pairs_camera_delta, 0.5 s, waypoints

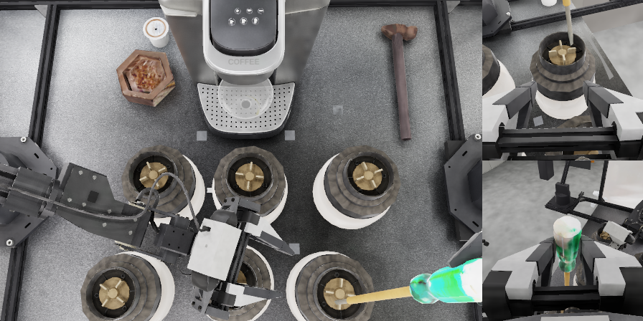R 169 82 309, -83 54 14, -49 -83 26, 24. L 54 153 597, 88 35 31, -29 93 -24, 51. Camera 805, -2 -27 -96

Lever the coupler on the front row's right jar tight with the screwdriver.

R: position x=-2 y=+0 z=-2 rotation rx=+0.0 ry=-0.2 rz=+0.2 grip=-24 | L: position x=+0 y=+0 z=-2 rotation rx=+0.0 ry=+0.2 rz=+0.0 grip=-1
